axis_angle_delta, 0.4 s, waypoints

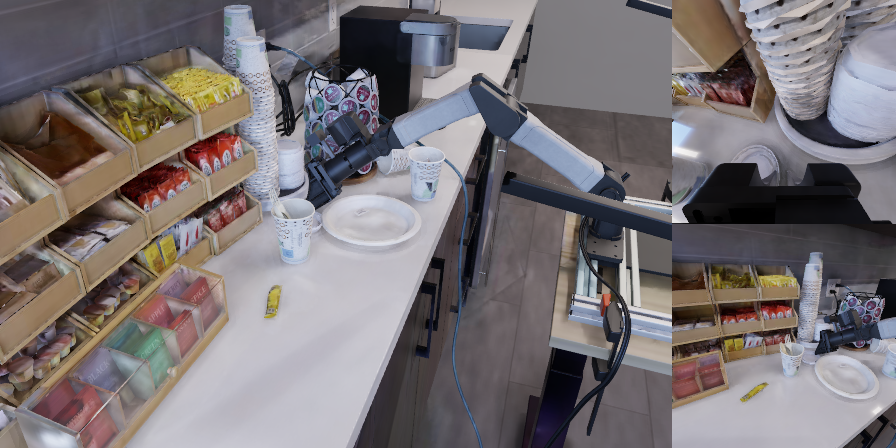R 640 127 16, 74 35 -57, 23 -93 -28, 16. Camera 119 1219 681, 33 -80 -50, -92 -38 0

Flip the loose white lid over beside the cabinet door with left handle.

position: 0.1 1.0 -0.1; rotation: 0.84 -0.54 0.09 0.6; gripper: 0.0
